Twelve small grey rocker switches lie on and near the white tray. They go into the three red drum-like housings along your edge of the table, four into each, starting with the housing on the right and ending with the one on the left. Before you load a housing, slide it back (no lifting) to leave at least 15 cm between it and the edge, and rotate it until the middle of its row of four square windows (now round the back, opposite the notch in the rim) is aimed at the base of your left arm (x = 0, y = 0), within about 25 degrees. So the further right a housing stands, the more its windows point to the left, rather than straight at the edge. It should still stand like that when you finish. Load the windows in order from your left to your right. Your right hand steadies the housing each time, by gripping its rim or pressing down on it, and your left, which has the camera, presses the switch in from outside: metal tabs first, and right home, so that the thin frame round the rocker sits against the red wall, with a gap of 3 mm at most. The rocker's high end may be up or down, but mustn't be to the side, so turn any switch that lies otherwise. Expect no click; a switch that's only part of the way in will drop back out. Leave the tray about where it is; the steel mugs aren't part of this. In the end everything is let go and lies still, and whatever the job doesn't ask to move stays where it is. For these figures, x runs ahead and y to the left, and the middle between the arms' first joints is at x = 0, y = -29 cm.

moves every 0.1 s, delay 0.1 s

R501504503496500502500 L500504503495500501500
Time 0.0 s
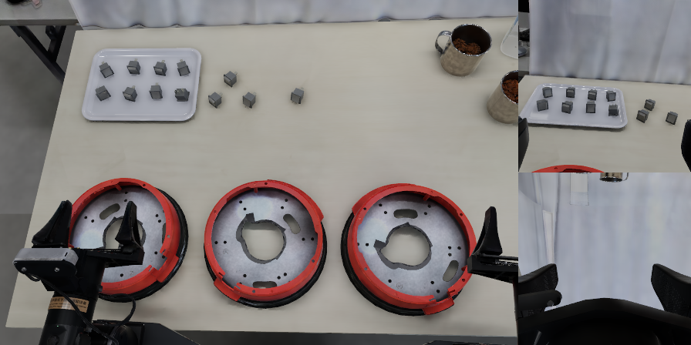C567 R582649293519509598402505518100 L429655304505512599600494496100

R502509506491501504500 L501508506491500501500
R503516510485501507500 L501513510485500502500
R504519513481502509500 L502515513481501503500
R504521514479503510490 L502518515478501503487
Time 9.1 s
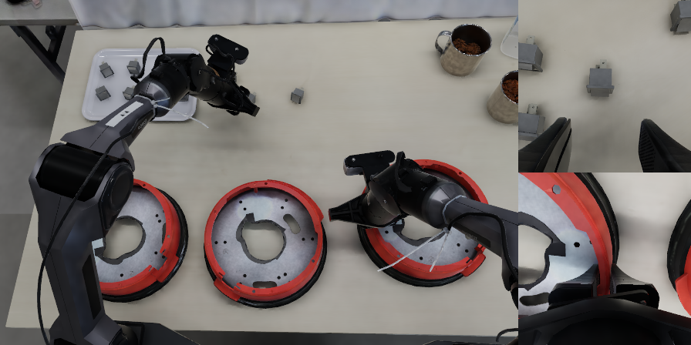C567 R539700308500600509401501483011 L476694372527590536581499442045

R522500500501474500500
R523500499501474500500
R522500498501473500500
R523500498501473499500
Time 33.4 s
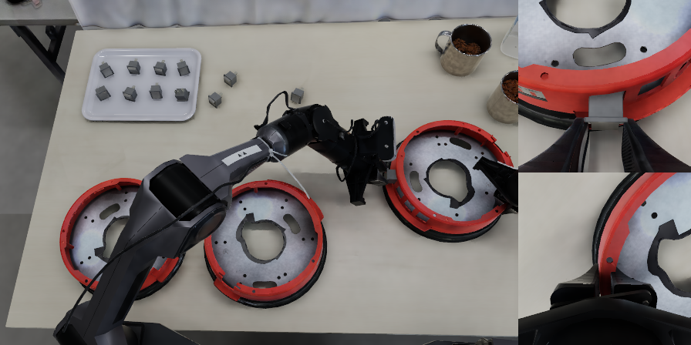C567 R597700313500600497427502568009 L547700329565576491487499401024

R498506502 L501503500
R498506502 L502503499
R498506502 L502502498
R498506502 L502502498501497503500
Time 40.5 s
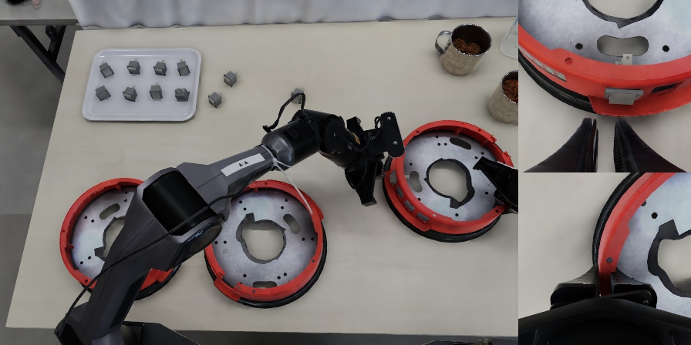C567 R597700313500600497427502568009 L543696333556583506511499401024

R498506502 L477498521496491503500
R498506502 L477499521496491503519
R498506502 L475498524496490502519
R498505502 L471497527496488502510
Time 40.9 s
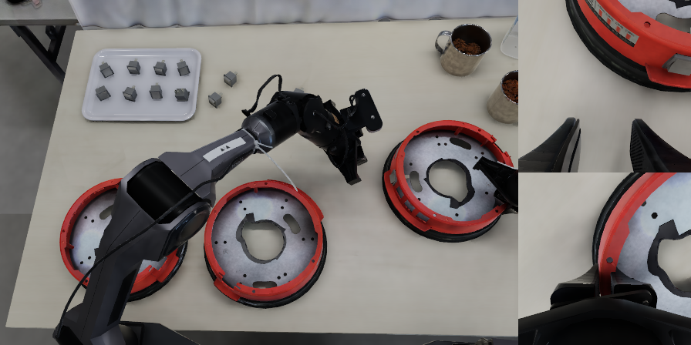C567 R597700313500600497427502568009 L534696341553584508523495403043

R498506502 L478497521497491502500
R498506502 L476498522497491502500
R498506502 L473499523496490502500
R498506502 L470498526495488502500
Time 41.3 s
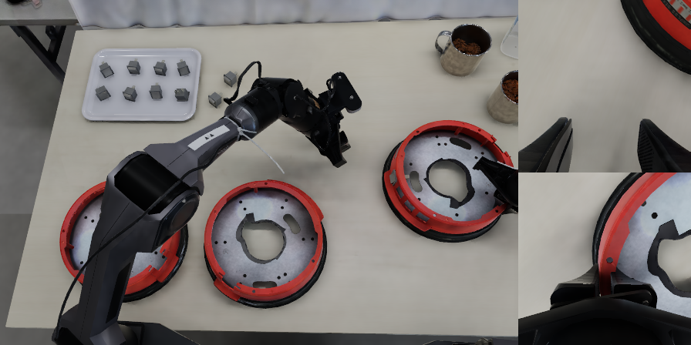C567 R597700313500600497427502568009 L526695349551585512535492406044

R498506502 L477497520497491501500
R498505502 L475498521497490501500
R498506502 L471499523496489502500
R498506502 L468499524495487502500
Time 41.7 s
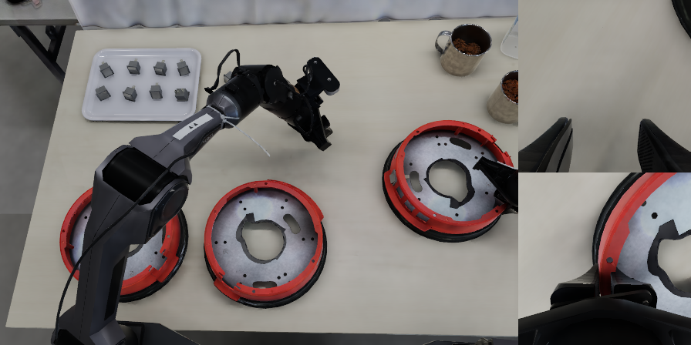C567 R597700313500600497427502568009 L517695357549586515546489412044

R498506502 L475499518496491502500
R498505502 L473500518497490502500
R498506502 L470501519496489502500
R498506502 L466501521495487501500
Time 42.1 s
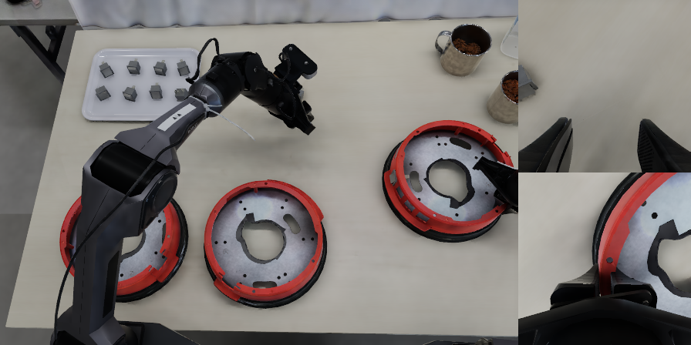C567 R597700313500600497427502568009 L508694363546587518557487419044

R498505502 L474500516496491501500
R498506502 L471500517497490501500
R498506502 L468501517496489502500
R498506502 L464501518495487502500
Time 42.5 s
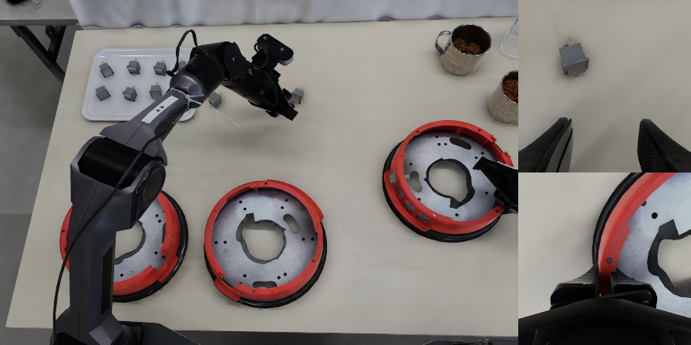C567 R597700313500600497427502568009 L498694369543588521567484427044

R498506502 L472501513496490502500
R498506502 L469501514496490501500
R498506502 L466502514496489501500
R498505502 L462502515496487501500
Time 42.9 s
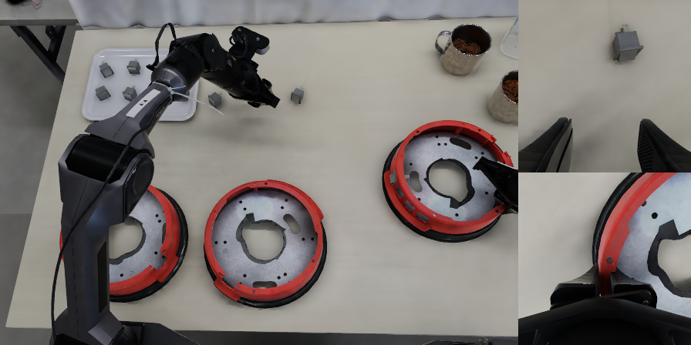C567 R597700313500600497427502568009 L487694374540589523575482437044

R498506502 L471501512496490501500
R498506502 L469501511496490502500
R498506502 L465501511496489502500
R498506502 L461503511495487501500
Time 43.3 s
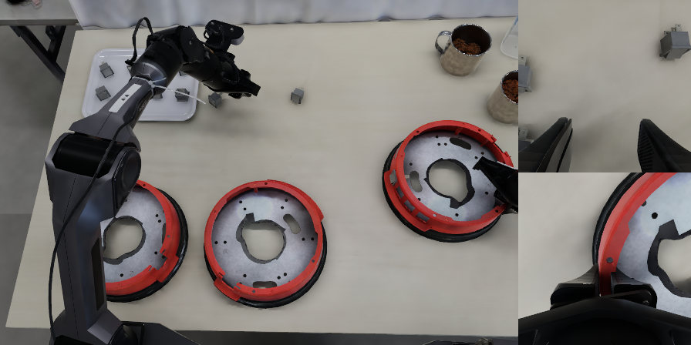C567 R597700313500600497427502568009 L477693379537590525583481448044

R498505502 L470503508496490501500
R498505502 L467503508496489501500
R498506502 L464503509496488501500
R498506502 L460503509495487501500
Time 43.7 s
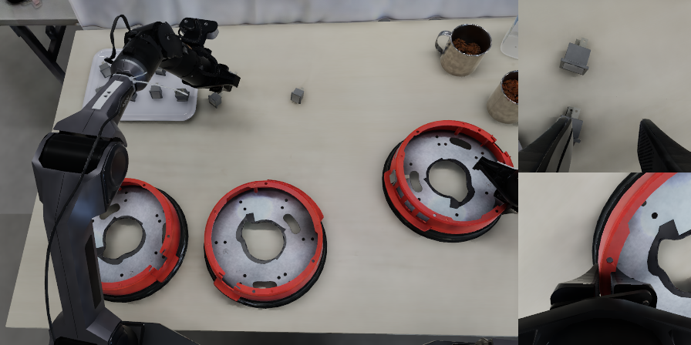C567 R597700313500600497427502568009 L465694382533590527589479460044

R498506502 L469503506496490501500
R498506502 L468505505496490501500
R498506502 L470508504496490501500
R498506502 L472509503496491501500
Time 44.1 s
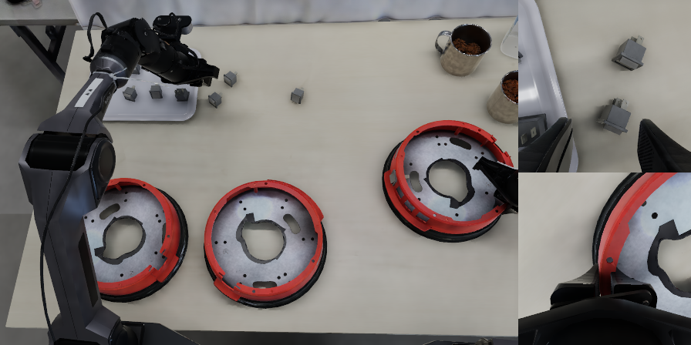C567 R597700313500600497427502568009 L454693384530591528593478472044

R498506502 L475509501496492501500
R498506502 L477510501496493501500
R498506502 L484510499496495501500
R498505502 L489512498496496501500
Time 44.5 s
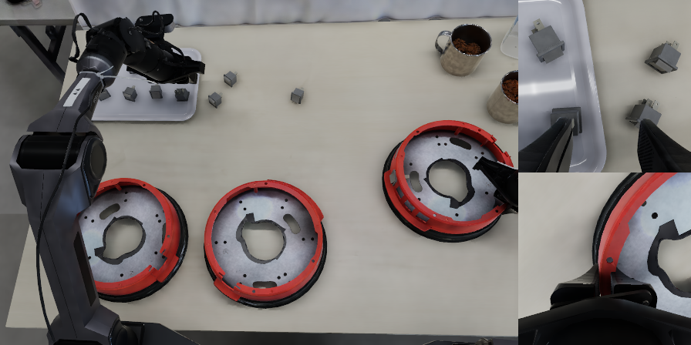C567 R597700313500600497427502568009 L447694385528591530595477480044

R498506502 L491514497496497501500
R498506502 L492516497496498501500
R498506502 L493517497496498501500
R498506502 L492517498497498501500
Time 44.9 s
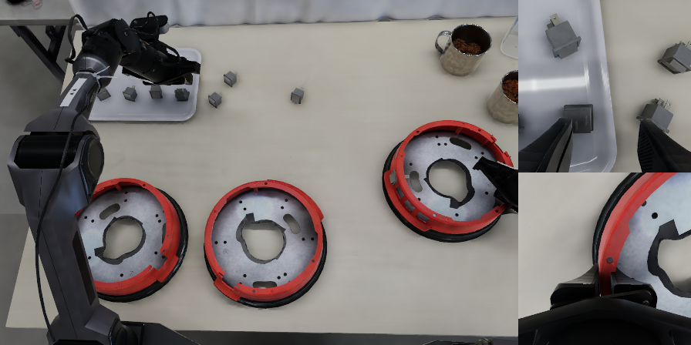C567 R597700313500600497427502568009 L445695385527592529596477483044

R498506502 L492516498497498501500
R498505502 L494514499498498501500
R498505502 L496512499
R498506502 L498510499
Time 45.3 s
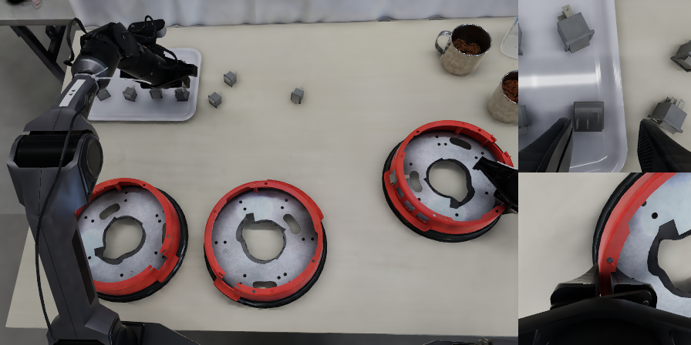C567 R597700313500600497427502568009 L444698385526592529596477484044

R498506502 L499509499
R498506502 L498509499
R498506502 L499508499
R498506502 L499507499
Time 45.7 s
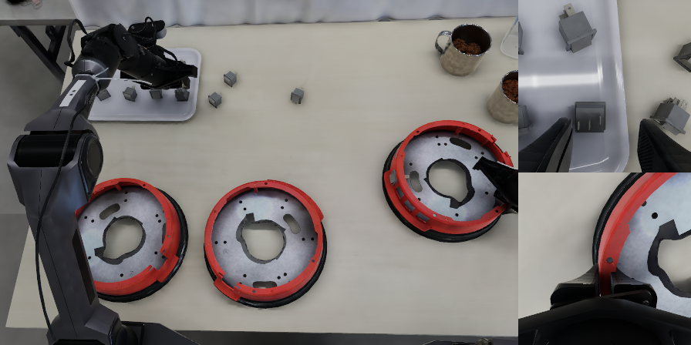C567 R597700313500600497427502568009 L444699385526592528596477485044

R498506502 L499504499
R498505502
R498506502
R498506502
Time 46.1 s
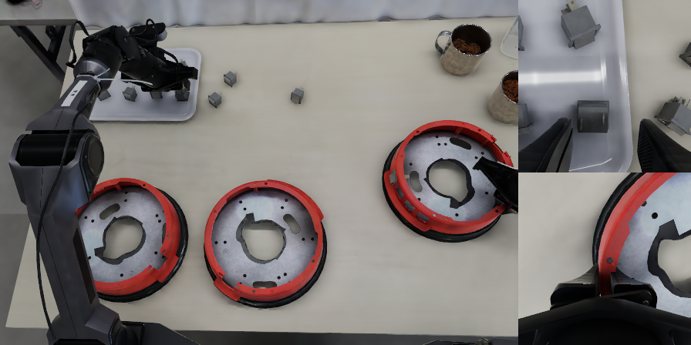C567 R597700313500600497427503568009 L443700385526593527596478485044

R498505502
R498506502
R498506502
R498505502 L500507501500500502500
R498506502 L500513502
R498506502 L499515502500500503500
R498505502 L501515502500500502496
R498506502 L503513502
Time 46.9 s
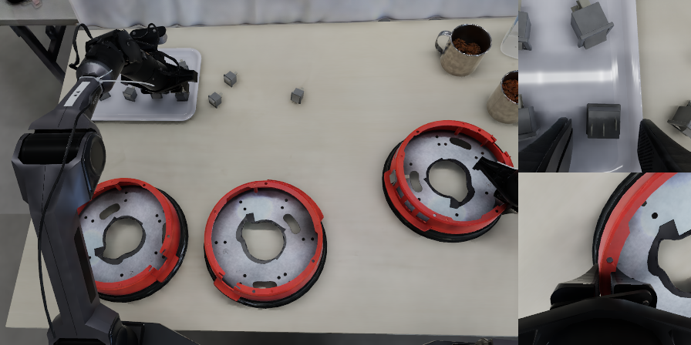C567 R597700313500600497427503568009 L442704385523593528597480486042

R498506502 L505511502
R498506502 L506510501
R498505502 L506507500
R498505502 L505507500
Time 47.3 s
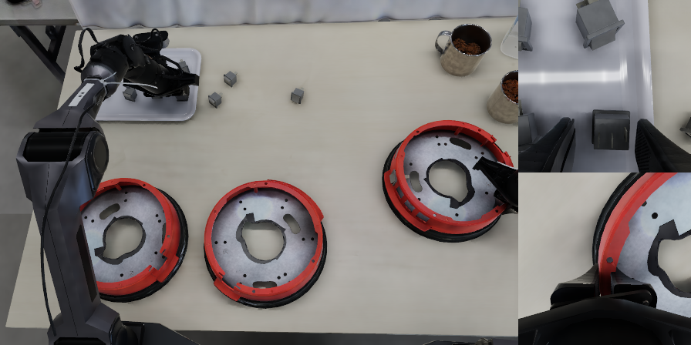C567 R597700313500600497427503568009 L442707386522593528597481487040

R498506502 L505507500
R498506502 L505507500
R498505502 L505505500
R498506502 L506502499
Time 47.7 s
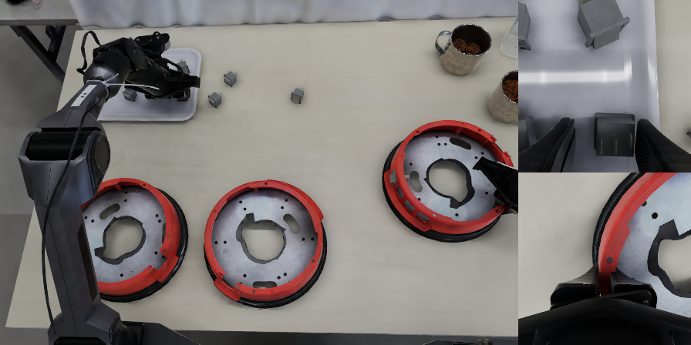C567 R597700313500600497427503568009 L442709386522594528597481487040

R498506502 L506500499
R498505502 L506500500
R498506502 L506500500
R498506502 L505499500
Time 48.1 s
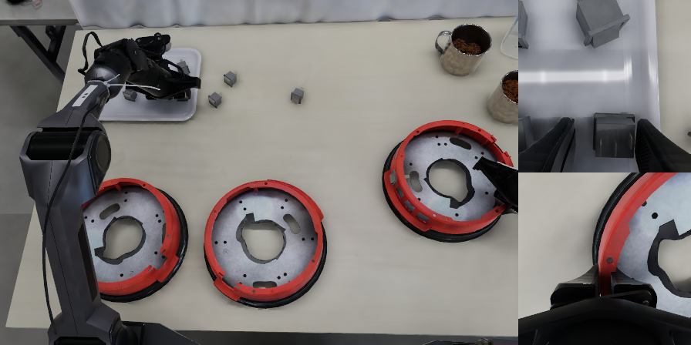C567 R597700313500600497427503568009 L442709386522594528597481487040

R498506502 L503499500
R498505502
R498505502
R498506502
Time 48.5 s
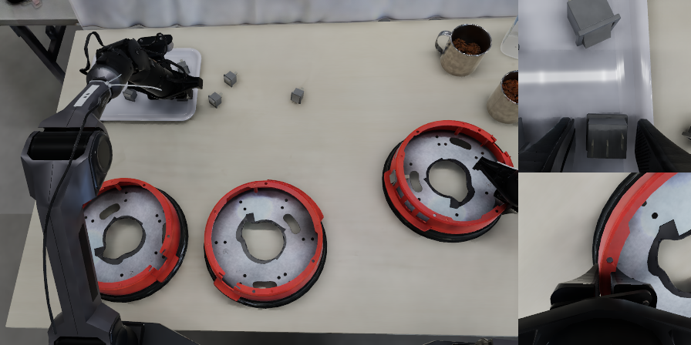C567 R597700313500600497427503568009 L443709386523593527597481486040

R498506502
R499505502
R498506502
R498506502 L500500501
R498506502 L500500502
R498506502 L500499502500501499495
R498506502 L500499501500501499495
R499506502
R499505502
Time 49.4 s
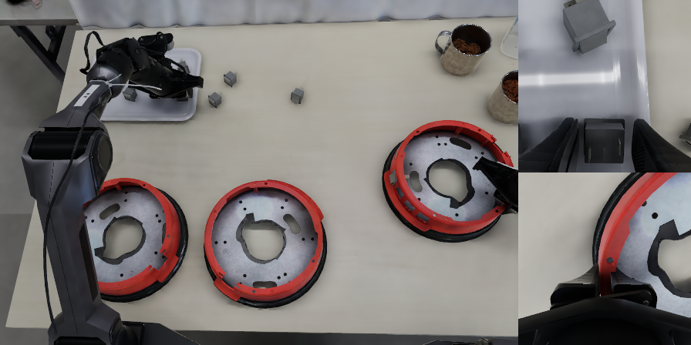C567 R597700313500600497427503568009 L444709386524593528597480485036

R498505502 L498501499
R498506502 L498501499
R498506502 L499500499499500500494
R498506502 L499500500500500500494
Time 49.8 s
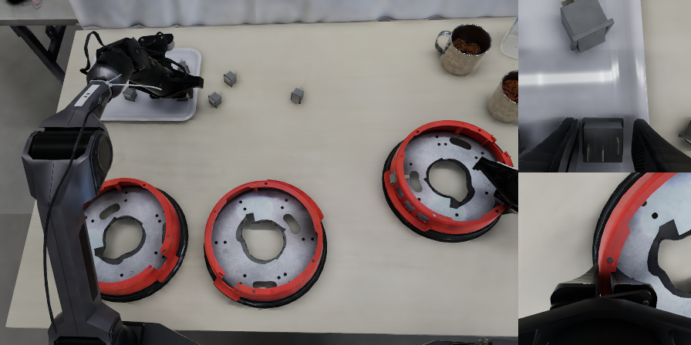C567 R597700313500600497427503568009 L444709386524593527597480485033

R498506502 L500500500500499500488
R498506502 L500500500500499500488
R498505502 L500500500500499500488
R498506502 L499500500500500500488
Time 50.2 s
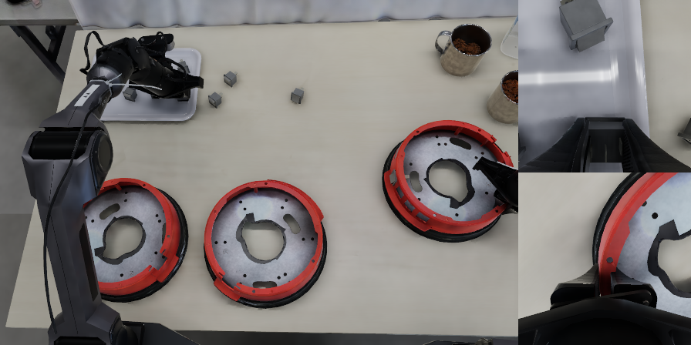C567 R597700313500600497427503568009 L444709386524593527597480485022

R499506502 L499500500500500500494
R498506502 L500500500500500501494
R498506502 L500496500500500500494
R498505502 L499491500500500500504
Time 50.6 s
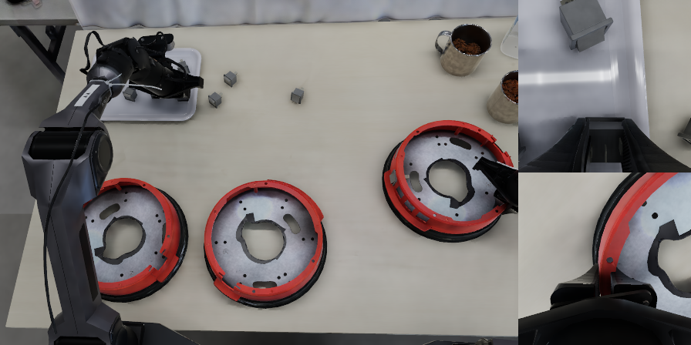C567 R597700313500600497427503568009 L444709386524593527597480485022

R499505502 L504481500500499501500
R499506502 L510472501
R498506502 L522470501501497501500
R498506502 L536472500501496501500
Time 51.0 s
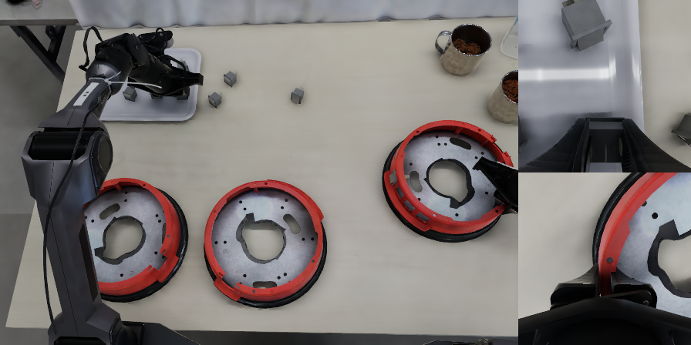C567 R597700313500600497427503568009 L445705386523594527597480488022

R498506502 L544477498501496501500
R498505502 L547482496501495500500
R499505502 L545484495501495500500
R499506502 L544485496501494500500
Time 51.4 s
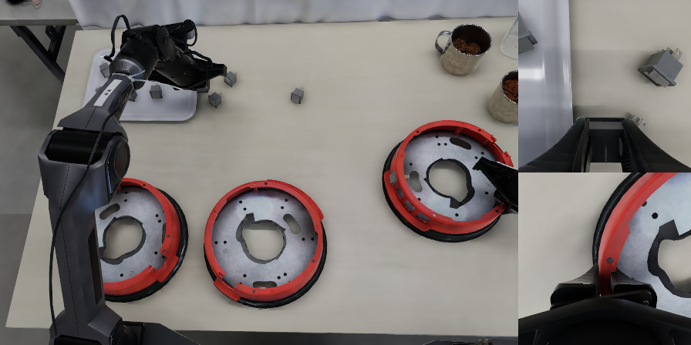C567 R597700313500600497427503568009 L460701385521594527598481493022

R498506502 L543487495502494500500
R499506502 L543490492502494500500
R499506502 L543493490501495500500
R498506502 L543494489502495500500
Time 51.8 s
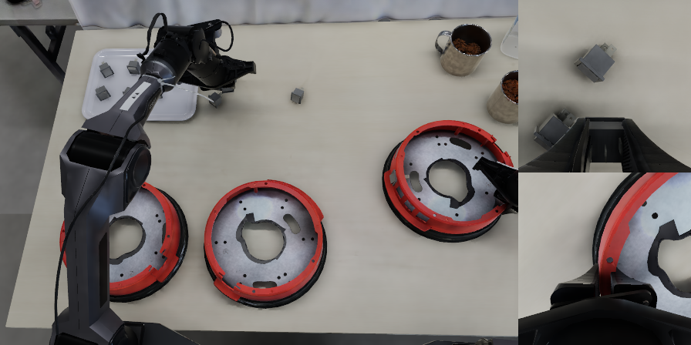C567 R597700313500600497427503568009 L474699383518594529598481500022

R499506502 L543495488502494500500
R499505502 L543499486501494500500
R498506502 L542501485502494500500
R498506502 L541503483501494500500
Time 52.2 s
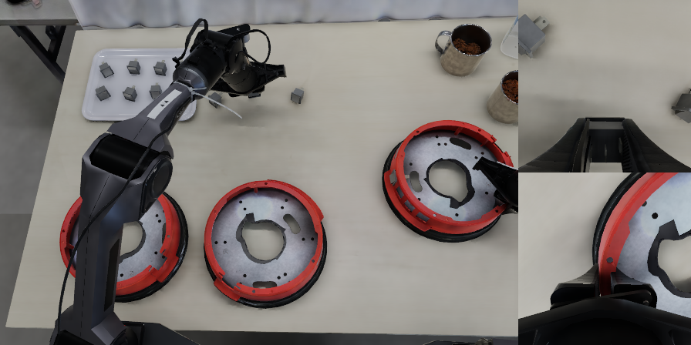C567 R597700313500600497427503568009 L488698378516594530598481506022

R499506502 L540505482501494500500
R499505502 L539507481501495500500
R498506502 L536508481502495499500
R498506502 L532507483502496499500
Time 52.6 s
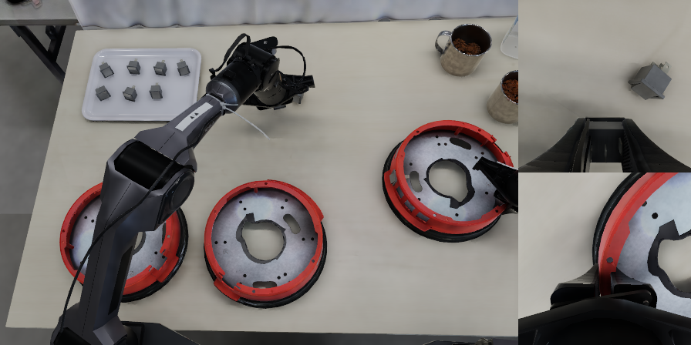C567 R597700313500600497426503568009 L500701372514594531597482513022

R499506502 L526505487502497499500
R499505502 L518509490501498500500
R498505502 L513512493502498500500
R499506502 L511512495
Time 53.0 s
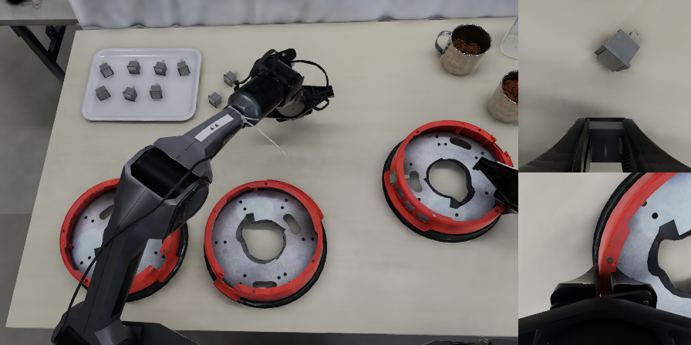C567 R597700313500600497426503568009 L507703368513594532597481516022

R498506502 L509511496
R499505502 L508509496
R499506502 L507507496
R498506502 L505508498
